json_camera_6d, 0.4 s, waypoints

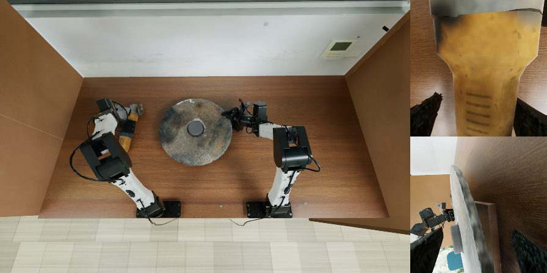R 111 -95 935, -86 -18 48, 35 47 81, 81. L -425 -48 948, -14 10 99, 98 14 12, 83. Camera 897, -1 -37 -93
{"right": {"position": [0.111, -0.095, 0.935], "rotation": [0.368, -0.865, 0.341, 0.354, 0.469, 0.809], "gripper": 0.081}, "left": {"position": [-0.425, -0.048, 0.948], "rotation": [0.126, -0.985, 0.114, 0.983, 0.140, 0.123], "gripper": 0.083}}

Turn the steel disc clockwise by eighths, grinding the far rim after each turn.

{"right": {"position": [0.110, -0.095, 0.935], "rotation": [0.367, -0.865, 0.341, 0.354, 0.469, 0.809], "gripper": 0.080}, "left": {"position": [-0.422, -0.035, 0.957], "rotation": [0.119, -0.981, 0.153, 0.981, 0.140, 0.132], "gripper": 0.082}}
